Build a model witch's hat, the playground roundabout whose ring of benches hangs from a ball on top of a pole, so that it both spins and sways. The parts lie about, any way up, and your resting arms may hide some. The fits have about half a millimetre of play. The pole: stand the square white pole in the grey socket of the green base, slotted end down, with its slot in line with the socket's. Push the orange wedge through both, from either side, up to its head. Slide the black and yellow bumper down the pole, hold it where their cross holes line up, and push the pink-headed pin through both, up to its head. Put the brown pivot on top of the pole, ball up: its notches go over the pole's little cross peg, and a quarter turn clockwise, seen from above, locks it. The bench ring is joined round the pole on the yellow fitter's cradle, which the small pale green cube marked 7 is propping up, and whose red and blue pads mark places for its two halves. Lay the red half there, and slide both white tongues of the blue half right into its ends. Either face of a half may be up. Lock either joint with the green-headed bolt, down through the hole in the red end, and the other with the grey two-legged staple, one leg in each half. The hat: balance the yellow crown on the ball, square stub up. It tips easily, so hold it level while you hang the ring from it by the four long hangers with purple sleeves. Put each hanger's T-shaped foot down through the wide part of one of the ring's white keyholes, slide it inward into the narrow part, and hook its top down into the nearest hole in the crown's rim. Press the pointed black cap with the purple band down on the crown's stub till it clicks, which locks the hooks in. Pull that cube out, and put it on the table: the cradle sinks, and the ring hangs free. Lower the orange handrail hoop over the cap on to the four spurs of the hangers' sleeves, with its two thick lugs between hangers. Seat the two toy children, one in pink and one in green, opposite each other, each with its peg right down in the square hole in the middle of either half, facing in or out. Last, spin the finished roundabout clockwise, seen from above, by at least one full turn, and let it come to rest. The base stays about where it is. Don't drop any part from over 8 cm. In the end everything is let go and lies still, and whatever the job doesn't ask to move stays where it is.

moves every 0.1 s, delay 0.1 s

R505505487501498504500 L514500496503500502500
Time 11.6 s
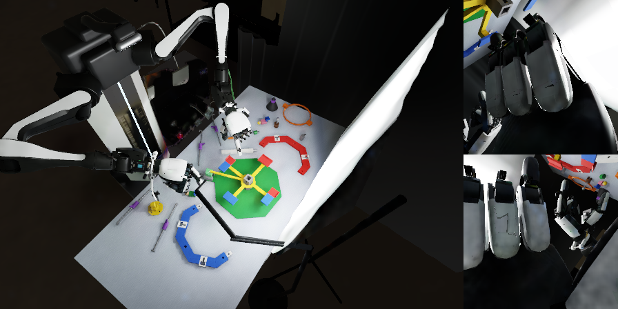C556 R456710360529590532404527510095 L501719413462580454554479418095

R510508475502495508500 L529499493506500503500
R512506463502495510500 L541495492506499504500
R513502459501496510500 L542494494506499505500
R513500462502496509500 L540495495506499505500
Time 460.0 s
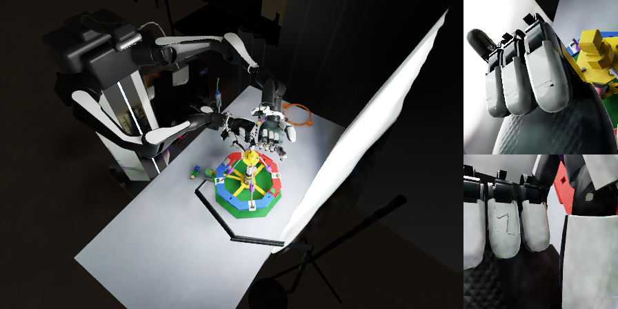C556 R515708398516551415401503484014 L544662370559477423469582452040

R500503500
R499502499499501501490
R499502499498501501490
R499503499
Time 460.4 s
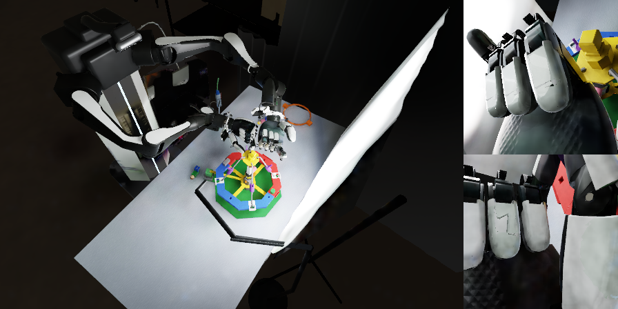C556 R515709398515550415401502484014 L544662370559477423469582452040

R499503499499501501490
R500502499499502501490
R500502499499502501490
hold
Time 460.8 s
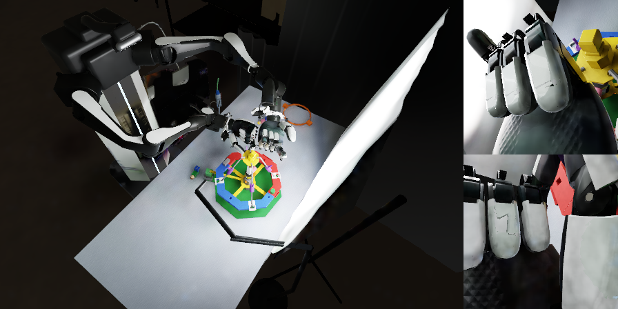C556 R515710398514549414401501485014 L544662370559477423469582452040

R500502500498501501490
R499502499
R499503500
hold
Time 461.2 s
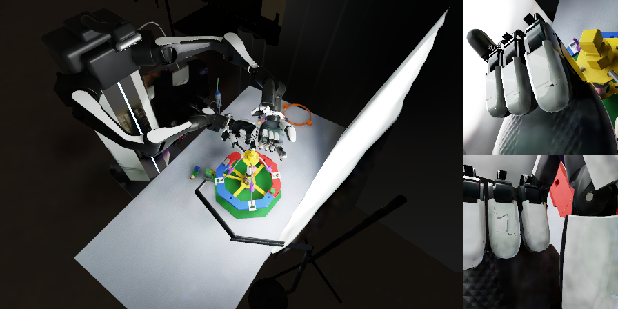C556 R515710398512548413401500486014 L544662370559477423469582452040

hold
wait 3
R500500500500500500522 L501500500
R500499500500500500522 L501500501
R500499500500500500516 L504507512505501499505
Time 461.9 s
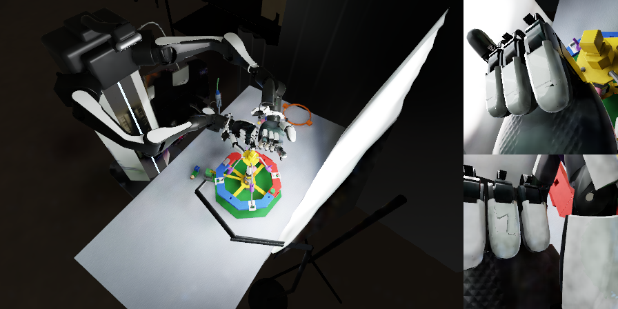C556 R515710398512548413401500486017 L544662370559477422469582452040

R500499500500500500511 L506515523511503497505
R499490506500499500508 L509520532513504497507
R499481512500499500506 L511521535513503498507
R499475516501499499505 L510521534513502498506
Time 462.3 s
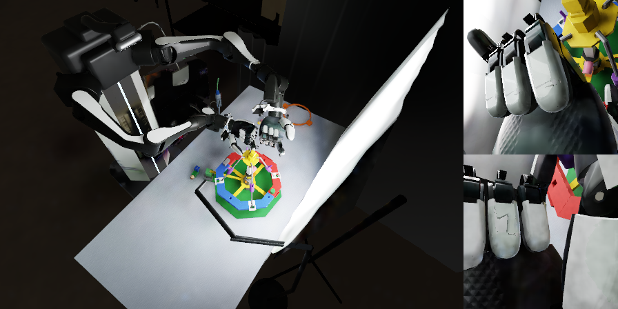C556 R514710398511547413401498487026 L545668378554486417470589465041

R493475516503495497500 L508522532512502499507
R485481516505490497500 L507522531512503500506
R479486513505488498500 L507524532513503499505
R484493502503494499500 L506515521508501500505
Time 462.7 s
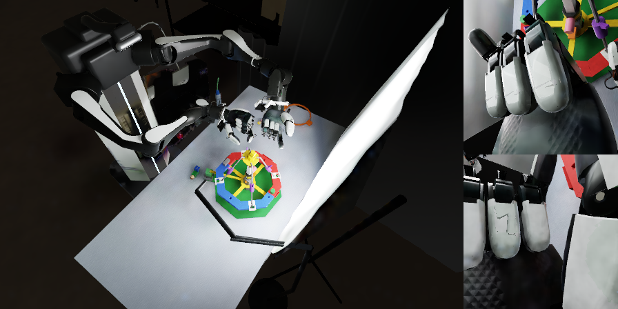C556 R511702406521550416403502477026 L547677389549499413471594483044

R479497495504495499500 L504515520508501500506
R470501494505493499500 L503521523511502500506
R462502493505491499500 L503526528513503500505
R473502493504494500500 L503518520508501500500
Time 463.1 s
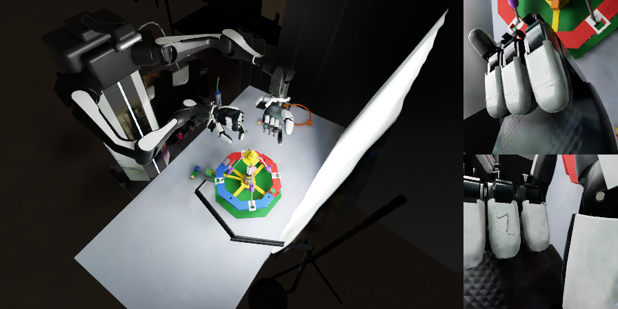C556 R502701407530555422405505468026 L548684398546510412472596497045

R487501492 L503519521509501499505
R497500494 L500523524511503499505
R499499497 L499527528514504500505
L499527530514503499506
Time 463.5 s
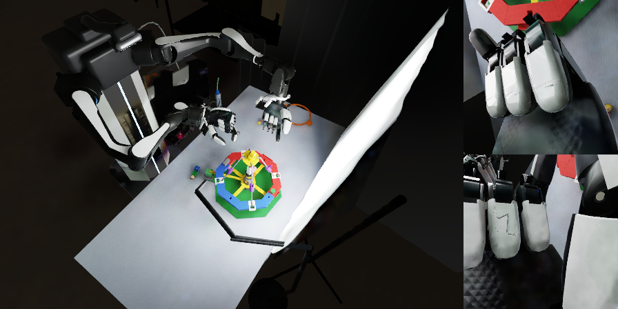C556 R497702406532557424407505465026 L548693406543522412473596511046

R500498499 L498526530513504499506
L496525529513505499505
L495524530513504499506
L495522531513504498505
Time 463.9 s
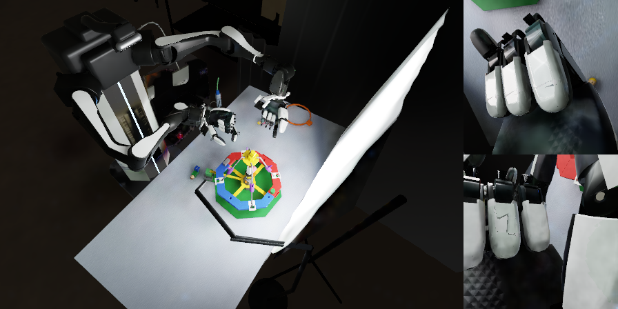C556 R497702406532557424407505465026 L547703417538537415477593530048

L494521533513505498505
L495519535513505498506
L496517536513504498506
L496515537513504497505
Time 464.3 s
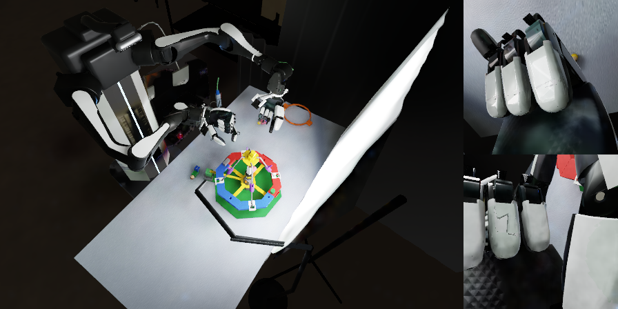C556 R497702406532557424407506465026 L546711429534550420483587547049

L497509523508503498500
L498507524508503499505
L500509530510504498505
L500511536512504498505
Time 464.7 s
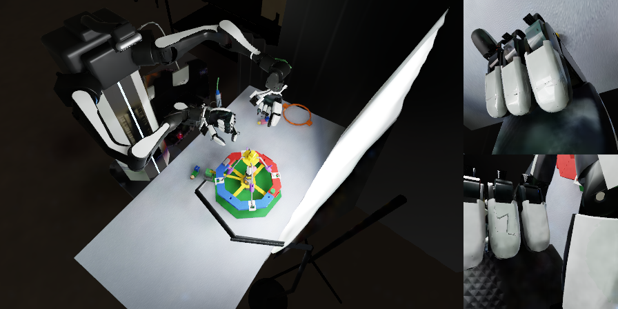C556 R497702406532557424407506465026 L545715440531559426488580558050

L501510540513504498506
L502509540514504498506
L503508537513504498505
L503506536513504498506
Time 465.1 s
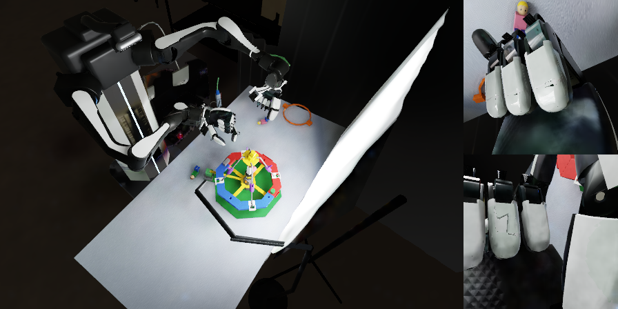C556 R497702406532557424407506465026 L546719454529570435495569572052

L504506537514504498505
L504505534513504499505
L504507534514505499506
L504508536516506499506
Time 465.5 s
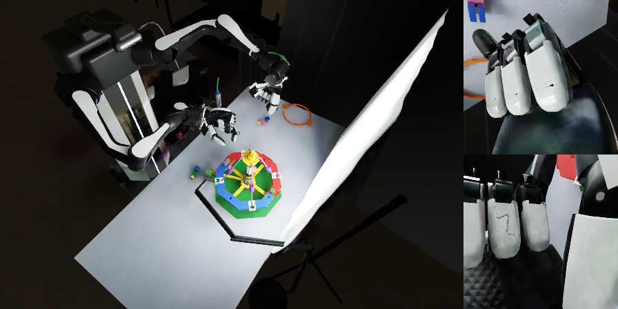C556 R497702406532557424407506465026 L547722467527580447502555584053

L503506526512505500505
L503504524511504500506
L503504526512504500505
L502503526512504500505
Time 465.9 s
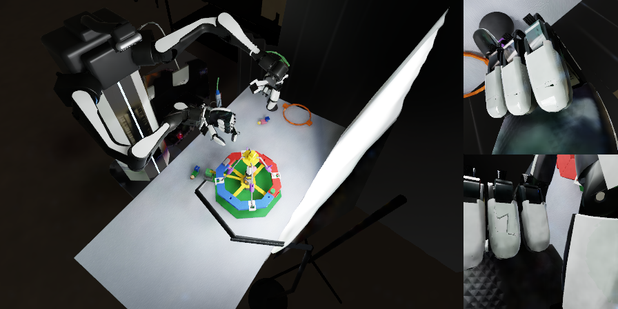C556 R497702406532557424407506465026 L548724480524588460508539592055

L502502516507502500505
L501501513506502501505
L501501513506502501500
L501501513506502500500
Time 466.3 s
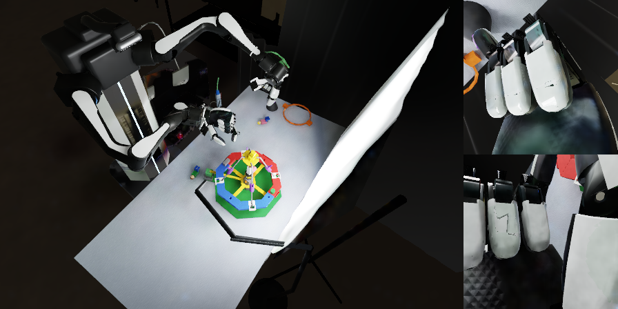C556 R497702406532557424407506465027 L549724487522592469511529595055

L501501511506502500500
L501501509505502500500
L500501507504502501500
L500501507503501501500
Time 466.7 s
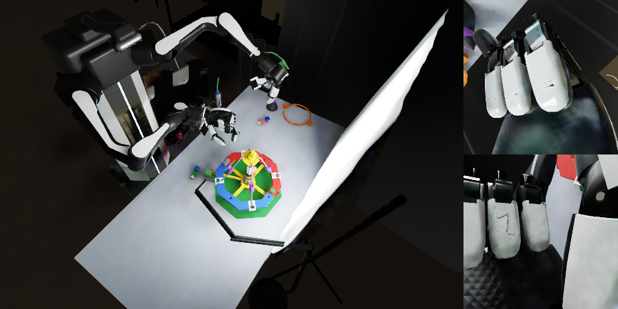C556 R497702406532557424407506465027 L549724491522594475513523597056

L501501508503501500500
L502500507503501500500
L501500504
hold
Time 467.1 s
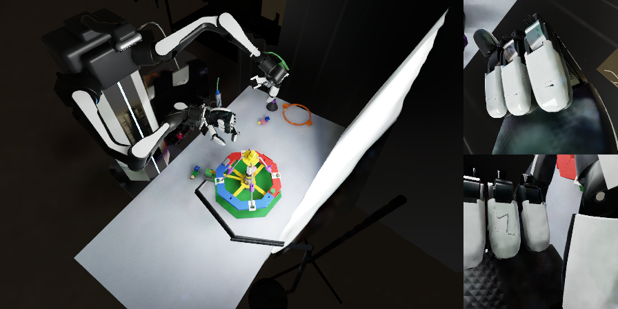C556 R497702406532557424407506465027 L549725493521595478514519597056

hold
hold
hold
L505505503504502501493
L511509507508504501493
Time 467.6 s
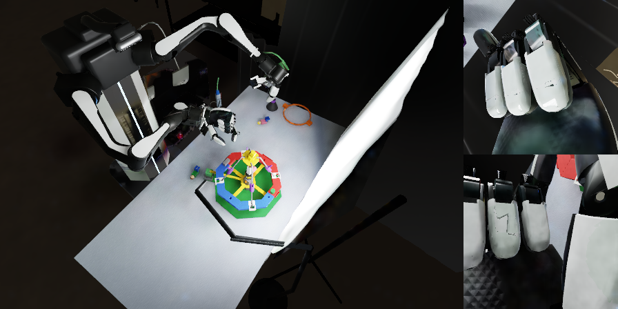C556 R497702406532557424407506465027 L549725494520596479515518597056

L515513508510506501490
L516515507511506502491
L510511503507504501494
L508512501505503500493
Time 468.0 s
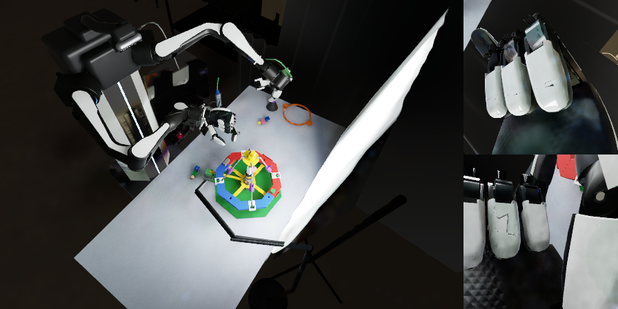C556 R497702406532557424407506465027 L555728498518598490522506597048

L507513502505503501494
L507511504505502501500
L504511501
L501510499
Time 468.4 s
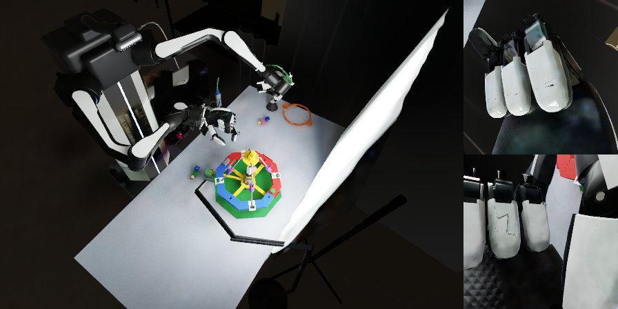C556 R497702406532557424407506465027 L557732499517598496524500597043

L500509499
L500509499
L500509500
L500509499
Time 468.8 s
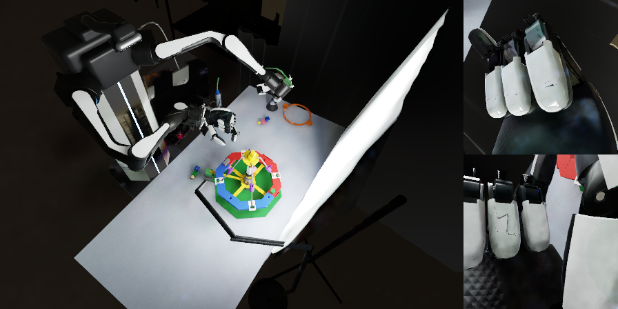C556 R497702406532557424407506465027 L558736499516599496525500597043

L500506499
L500502499
hold
L500500500500500499460
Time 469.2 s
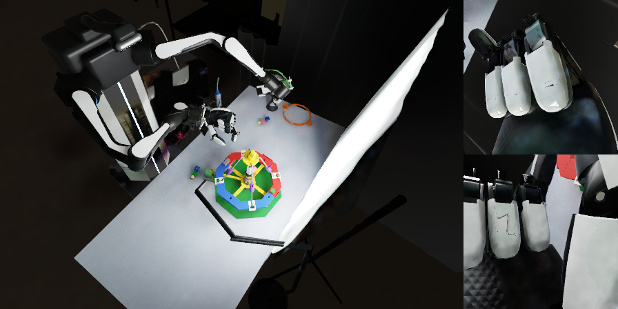C556 R497702406532557424407506465027 L557738499516599496525500597043

L500500500500500500460
L499500500500500500475
L500500500500500500480
L500500500500500500480
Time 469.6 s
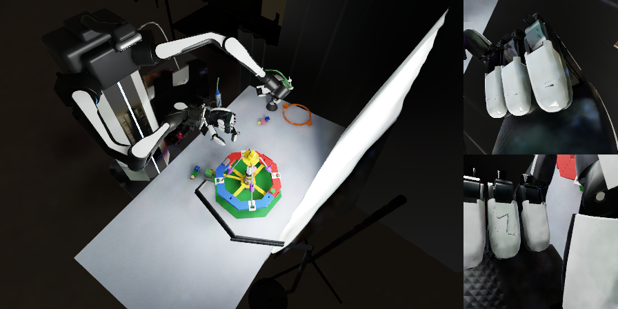C556 R497702406532557424407506465027 L557738498517599496525499597023

L500500500500500500480
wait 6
R503494498495500499513
R505487496490501497513 L499500500
R507482494486503495518 L499500500
R507481492484504494515
R508481493483504493517
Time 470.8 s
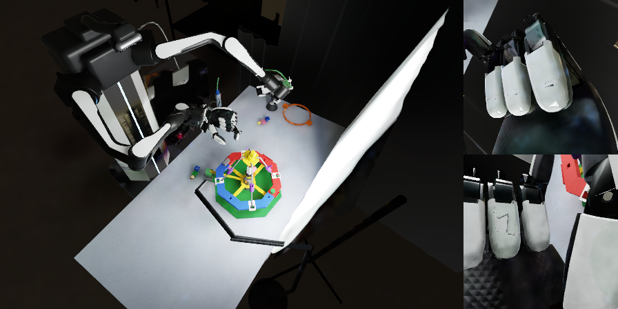C556 R499695403533543416406506466037 L557738498517599496525499597023

R508482493483504494513
R508484492483504495514
R508484492484504494511
R508483492483504493513
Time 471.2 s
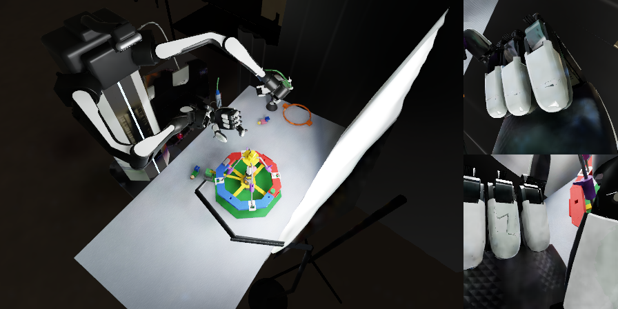C556 R502686401532518407405507469049 L557738498516599496525499597023

R507483492483504494511
R507483490483505494512
R507482488483505494510
R506482488483505494512
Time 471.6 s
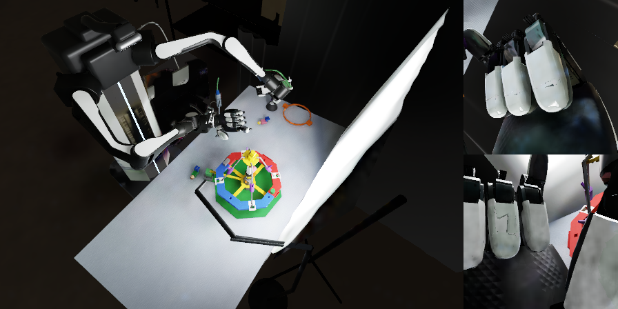C556 R504677398527492404404509472057 L557738498516599496525499597023

R506483490483505495511
R506484490482506495514
R506484490482505495512
R506484490482505494516
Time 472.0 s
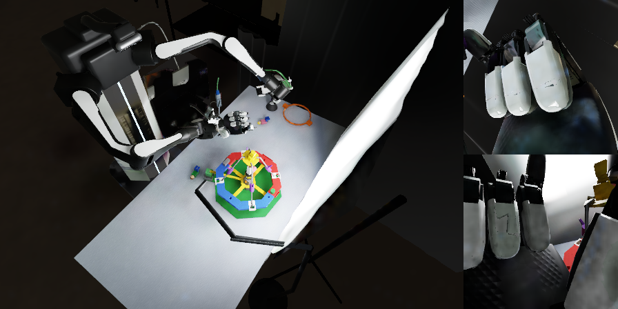C556 R506669396520467408404511475066 L557738499516599496525499597023

R507484489482506494513
R507485489483506494523
R507486490483506494520
R504492492489505497514
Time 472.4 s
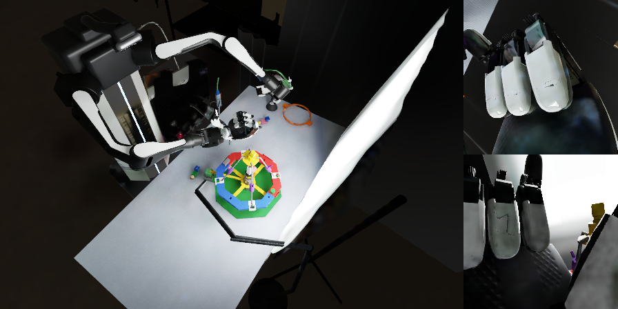C556 R508663393511444418403513478082 L557738499516599496525499597023

R503498494496503500509
R501500498500500500507 L501485499
R501500500500500500505 L501470498499501500490
L502475499
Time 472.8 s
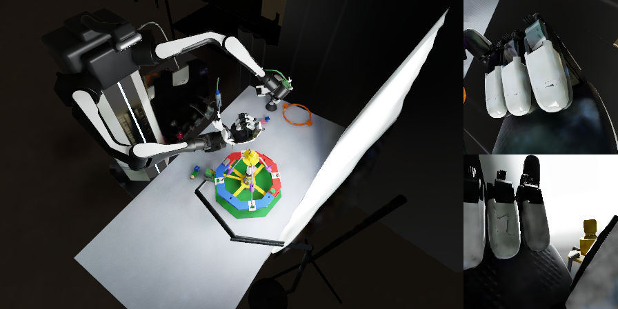C556 R509661391507438422403514481089 L556736497515599496526500596023

L503476492497505500490
L503476480496511502490
L502481477494510502490
L501481477494510502490
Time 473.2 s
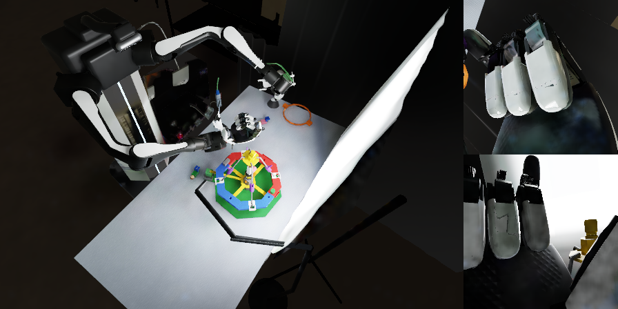C556 R509661391507438421403514481090 L557726492513599491535504594023

L501478473494512503490
L502480477495510502490
L502485478495509501490
L502486478496509501490
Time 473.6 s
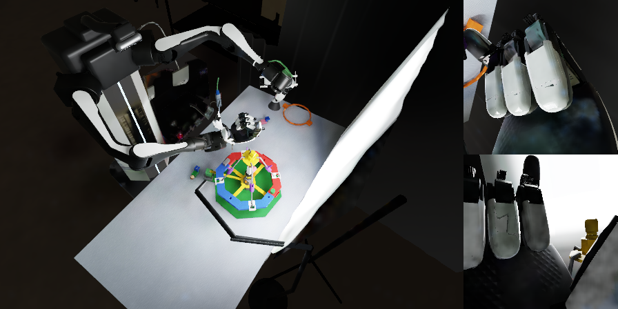C556 R509661391507438421403514480090 L557719483506598483549512586023

L503485476497510501490
L503486475497510501490
L504483471496511500490
L505480467495512500490
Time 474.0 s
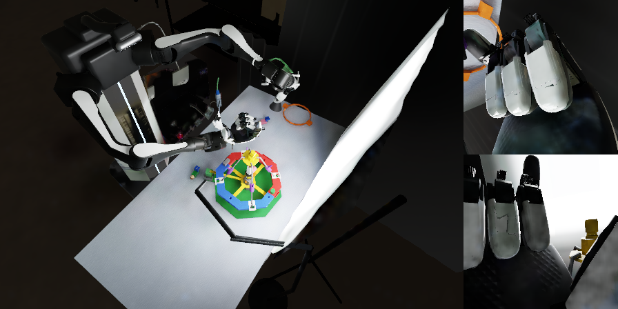C556 R509661391507438421403514480090 L558713475501598479559516579023

L506479465495512500490
L505478465496512499490
L505478465496512499490
L505477466496512499490
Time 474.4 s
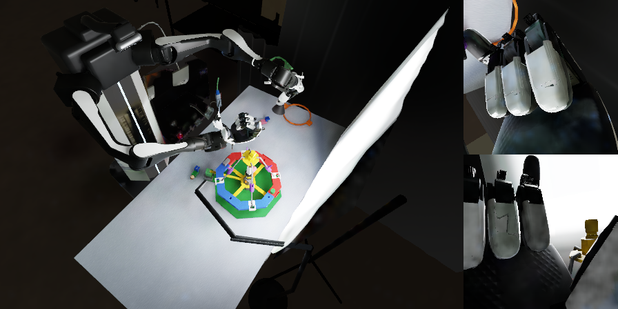C556 R509661391507438421403514481090 L559705463496597474572521567023

L503485476497508498490
L502484476497507498490
L500481473497510499490
L501477469497511498490
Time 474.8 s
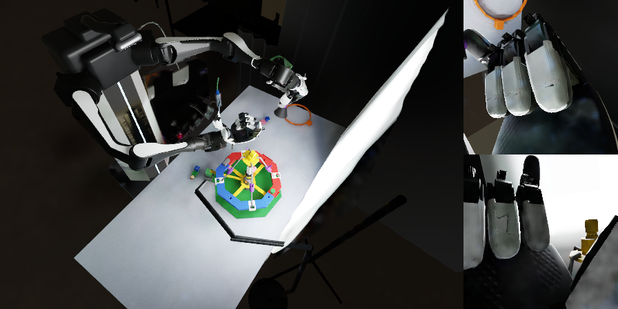C556 R509661391507438421403514481090 L560699453493596471580523556023

L500484477498508498490
L498484475498509498490
L495481472498511498490
L495478468497512498490
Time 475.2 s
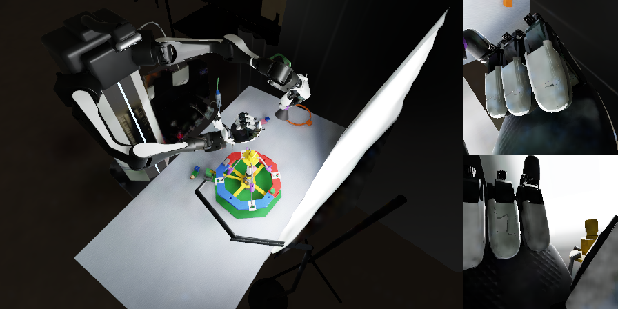C556 R509661391507438421403514480090 L559692444490595470587523544023

L496485477497508498490
L494486476498508498490
L491484473499511498490
L489481467498513498490
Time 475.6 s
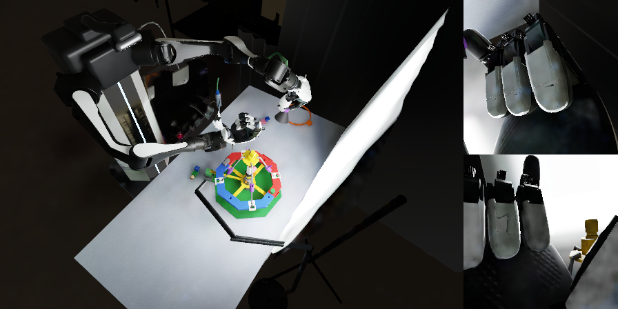C556 R509661391507438421403514480090 L556687435488594469592523532023

L492487476498509498490
L492487474499509497490
L490485472500511497490
L488483467501513496490
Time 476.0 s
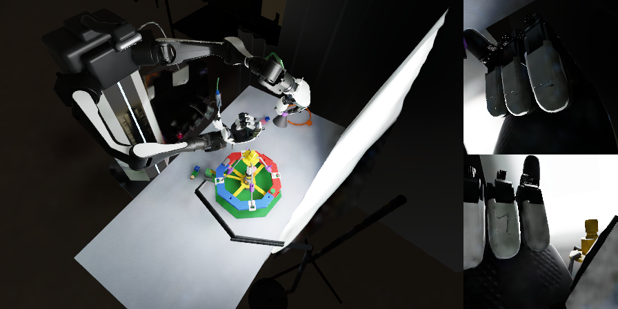C556 R509661391507438421403514480090 L552682425485594470596521519023

L492488476500508497490
L493487473501508496490
L494485469502509495490
L493484466502509495490
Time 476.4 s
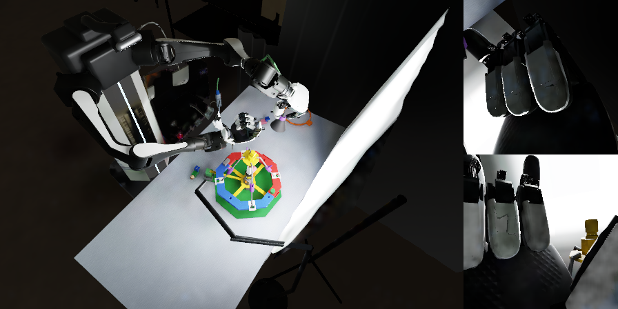C556 R509661391507438421403514480090 L549677416485595473598517507023

L493482463503509494490
L492481462503508494490
L492480462503508494490
L494487475502505496490
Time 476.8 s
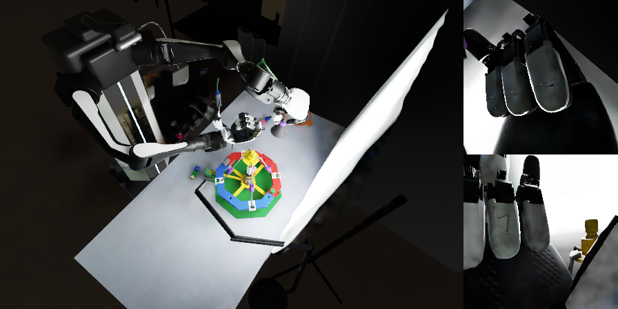C556 R509661391507438421403514480090 L546671403489597478599511496023

L493487476502504496490
L491484473503505495490
L490481468503506494490
L492486476501504496490
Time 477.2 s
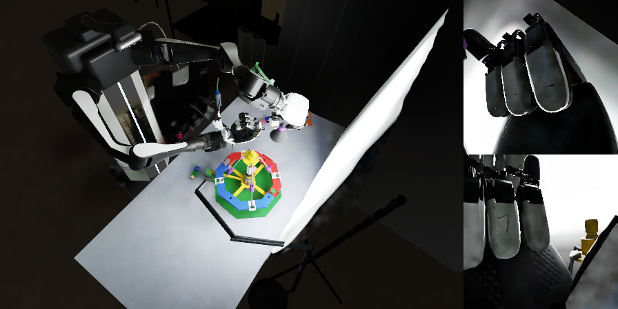C556 R509661391507438421403514480090 L543666394493598482599506490023

L487487475502505498490
L483485475503506499490
L480483470503507499490
L486488479502505499490
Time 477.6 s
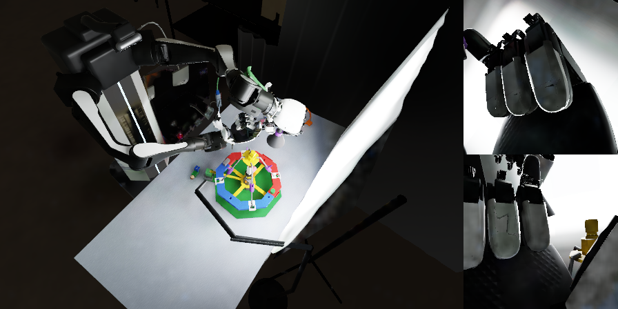C556 R509661391507438421403514480090 L538662385494599487598504483023

L480489480502506501490
L477492483503507503490
L478492485503507503490
L482493487502505503490
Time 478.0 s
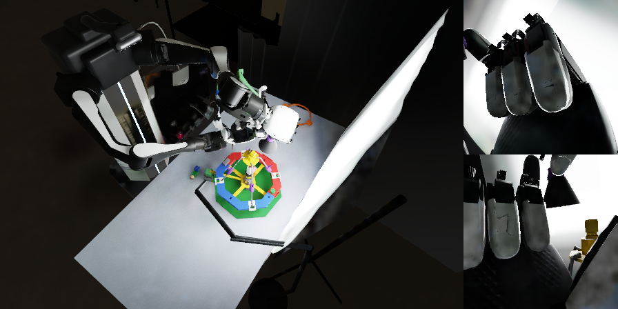C556 R509661391507438421403514480090 L530659378490599492596507473023

L488494491501503502490
L490496493501503502490
L490498495501503502490
L492499497501503502490
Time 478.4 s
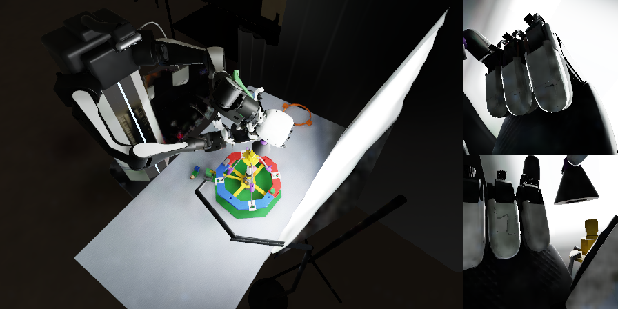C556 R509661391507438421403514480090 L525658375486599495594512468023

L492498497501503502490
L493498497501502501490
L493498497501502501490
L494499497501502502490
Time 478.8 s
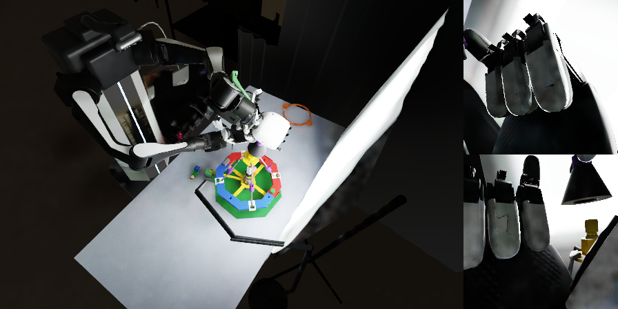C556 R509661391507438421403514480090 L522658373483598497592515465023

L495499497
L498498499
L500498500
L501498500
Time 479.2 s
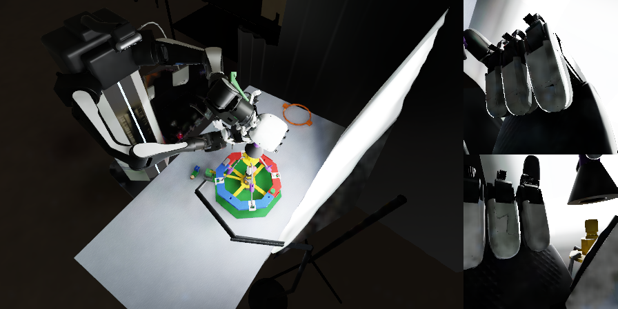C556 R509661391507438421403514480090 L520658373481598499591517463023

L501498500
L501498500
L501498500
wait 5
L501503502
L502505503
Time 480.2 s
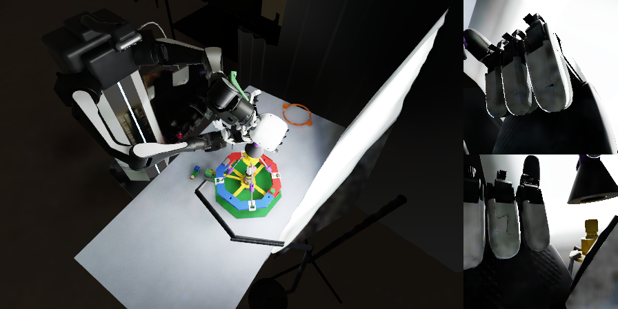C556 R509661391507438421403514480090 L520658373481598498592517463023

L502507503501499499490
L502508504
L502509504
L502510503
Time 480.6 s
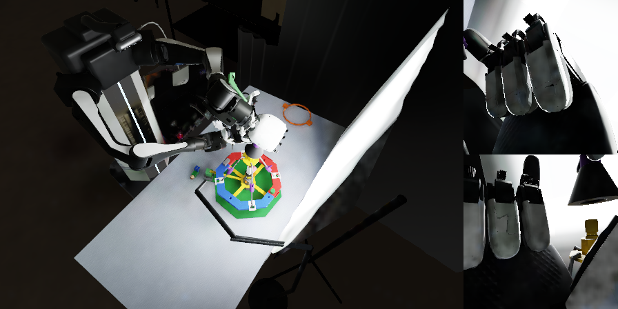C556 R509661391507438421403514480090 L520659373482598498592516464023

L501508503500499499490
L501508503
L501508503
L501507502
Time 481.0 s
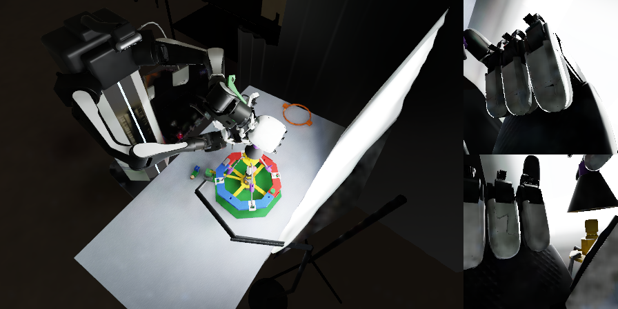C556 R509661391507438421403514480090 L520662373483599498592515464023

L501508502
L500508502
L500508503
L500509503
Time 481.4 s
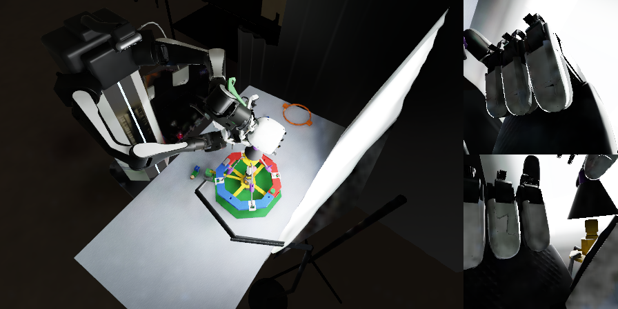C556 R509661391507438421403514480090 L520664374483599498592515464023

L500509503
L500509503
L500507503
L500507502
